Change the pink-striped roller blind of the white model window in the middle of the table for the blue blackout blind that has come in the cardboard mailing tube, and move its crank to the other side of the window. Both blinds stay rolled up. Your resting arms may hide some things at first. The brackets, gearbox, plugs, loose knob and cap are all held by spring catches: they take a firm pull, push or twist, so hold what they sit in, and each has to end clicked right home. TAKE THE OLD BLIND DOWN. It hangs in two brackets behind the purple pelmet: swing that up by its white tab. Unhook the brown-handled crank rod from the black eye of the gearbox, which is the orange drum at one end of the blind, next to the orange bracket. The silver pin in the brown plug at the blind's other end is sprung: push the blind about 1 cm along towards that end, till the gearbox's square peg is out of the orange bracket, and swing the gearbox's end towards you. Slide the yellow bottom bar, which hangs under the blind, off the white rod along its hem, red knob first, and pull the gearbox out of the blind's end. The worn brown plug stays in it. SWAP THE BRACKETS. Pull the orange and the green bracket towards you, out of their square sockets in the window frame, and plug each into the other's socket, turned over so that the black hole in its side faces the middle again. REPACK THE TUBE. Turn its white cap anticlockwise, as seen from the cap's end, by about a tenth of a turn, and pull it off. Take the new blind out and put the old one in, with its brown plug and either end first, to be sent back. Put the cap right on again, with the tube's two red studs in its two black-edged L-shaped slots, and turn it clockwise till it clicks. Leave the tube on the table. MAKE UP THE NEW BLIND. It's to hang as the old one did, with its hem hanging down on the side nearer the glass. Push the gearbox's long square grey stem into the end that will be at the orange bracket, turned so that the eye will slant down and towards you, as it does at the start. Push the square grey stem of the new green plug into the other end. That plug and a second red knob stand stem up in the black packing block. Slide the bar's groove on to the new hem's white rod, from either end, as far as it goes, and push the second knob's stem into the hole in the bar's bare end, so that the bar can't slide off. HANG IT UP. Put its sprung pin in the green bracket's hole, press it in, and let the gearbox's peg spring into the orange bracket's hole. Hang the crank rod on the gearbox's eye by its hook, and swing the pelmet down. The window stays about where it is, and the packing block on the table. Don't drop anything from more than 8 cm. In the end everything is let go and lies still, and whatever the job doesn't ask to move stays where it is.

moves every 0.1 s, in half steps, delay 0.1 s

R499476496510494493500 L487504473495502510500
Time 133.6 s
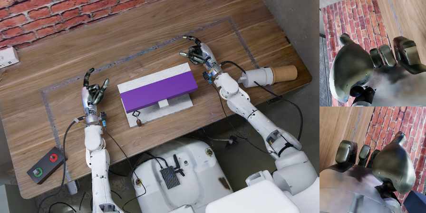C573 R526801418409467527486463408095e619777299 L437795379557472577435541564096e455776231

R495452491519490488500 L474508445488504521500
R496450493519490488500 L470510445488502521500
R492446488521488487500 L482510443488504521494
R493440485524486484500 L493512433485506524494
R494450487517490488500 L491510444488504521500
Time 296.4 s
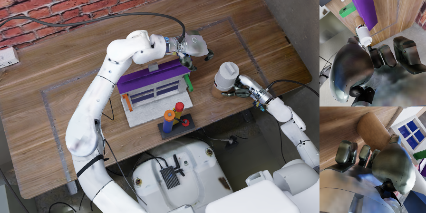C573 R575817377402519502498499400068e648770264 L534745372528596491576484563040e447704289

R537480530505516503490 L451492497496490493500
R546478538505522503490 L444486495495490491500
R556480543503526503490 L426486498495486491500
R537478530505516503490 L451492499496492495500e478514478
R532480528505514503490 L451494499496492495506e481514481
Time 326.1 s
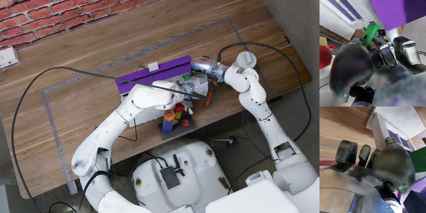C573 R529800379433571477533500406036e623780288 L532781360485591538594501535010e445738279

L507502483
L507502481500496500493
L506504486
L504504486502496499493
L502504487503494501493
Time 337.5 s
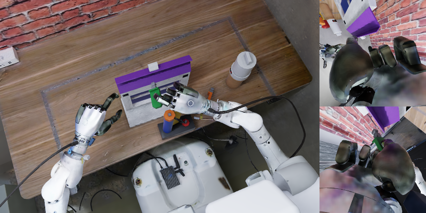C573 R497745338411543517543590497010e623783272 L461748332563548561485431571049e433739192

R487512492508496481494 L467536523479494498500
R485510492508498481494 L476538522479494498506
R480522490509498474494 L472552526472494496506e492502519
R484512488508496481494e502490546 L477542520479496498500e499516517
R484512490508494481494e500488552 L481536525480494498505
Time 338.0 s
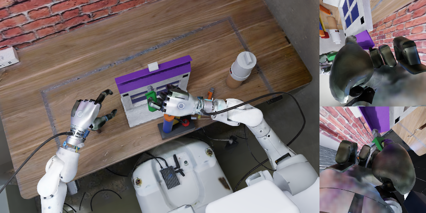C573 R493750337421559519560580503010e623782281 L454759337562559552480448583055e431737196

R481522493509494474494 L481548531473492496505
R481516493508496481494 L485542524479494498500e497516522
R481516493508496481494 L491546524479496498500e501532523
R479526494509494474494 L493548532477494493500
R482520495508494479494 L495538529482494495500
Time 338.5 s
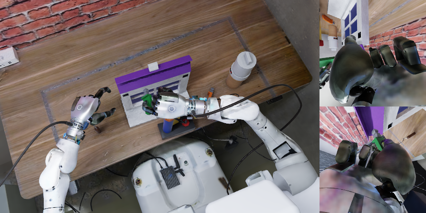C573 R489756336434572521575566511010e621779294 L451772343561567542474467591059e430740202

R480520496508494481494 L498544528480494496500
R475528495509492474494 L501554531474494491500e503534541
R477524495506494479494 L504544526479496492500e505536536
R476524497508494479494 L506540532480496490500
R471536495510490472494 L507550534474496490500
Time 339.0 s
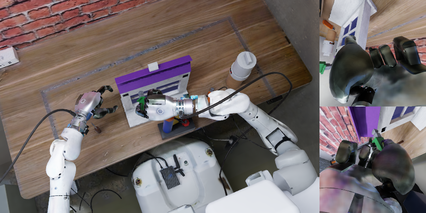C573 R485763336449582524586548518010e613775307 L451785349564571530469488594059e430746210

R475522495508492481494 L506534525481498492500
R473524496508492481494 L515516520494500495500
R468538498510492472494 L520518517
R476524497507494481494 L517516507
R477520495505494484494 L514512506502498499494
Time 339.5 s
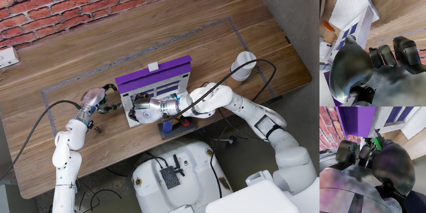C573 R479771337466590528593527526010e603769318 L454794353567571523468500595059e431750217

R479528498507494481494 L513512508503498501494
R475526500507494481494 L521518506
R482518497505496488494 L514512504
R487514498505496488494 L510506505
R489516499505496488494 L508504506
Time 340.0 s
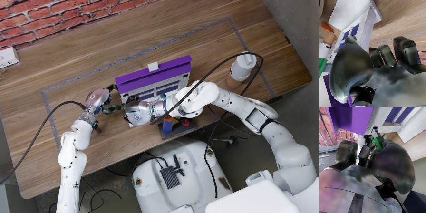C573 R474776337477592531594513531010e594764324 L457797354566571523467500594056e432753218

R487512498505496490494 L510506505
R489512497503498491494 L508504506
R489512497503498491494 L506504506
R489512499503498491494 L506504506
R491510497503498491494 L506504506
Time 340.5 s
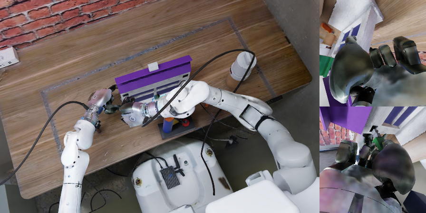C573 R472780338485593534595503532010e588761327 L459799355566571523467500594056e432754218

R495504497 L502502506499500498460
R499502496 L499498504500500500460
R499500496 L499498503500500500468
R499500496 L499498503500500500468
L499498503500500500468
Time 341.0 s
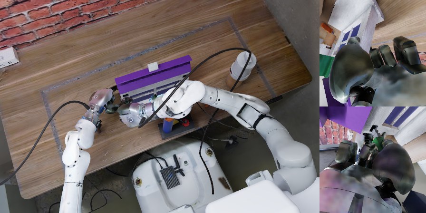C573 R471781338488593536594500533010e586759327 L460800356566571523467500594035e433755219

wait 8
R502504506501496502494
R504506511501492504494
R503504522
R497502524
R493498523
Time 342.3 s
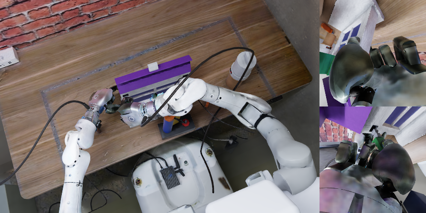C573 R471781339485592535593501537010e587759328 L460800356566571523467500595035e433754219

R493498523
R493496523
R495498523
R492496528
R500500500500500500494
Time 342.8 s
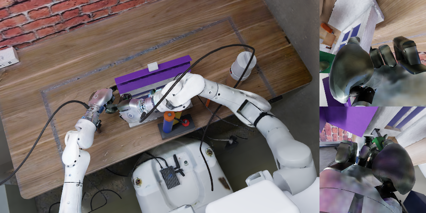C573 R469782343485593535593501537010e586757329 L460800356566571523467500595035e433754219

R500500500
R499500504
R498500507
hold
R497498509
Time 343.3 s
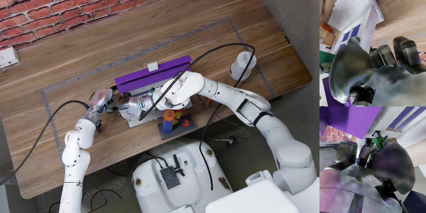C573 R469782343485593534592501538010e586756330 L460800356566571523467500595035e433754219

R495498518
R495498516
R495498516
R494500521
R497500518
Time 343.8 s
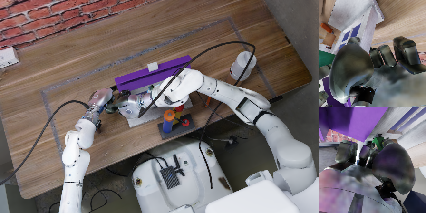C573 R468782346485593534592501539010e585755331 L460800356566571523467500595035e433754219

R500498519
R502498527
R503498528
R505498530503506501494
R508498537503506501494
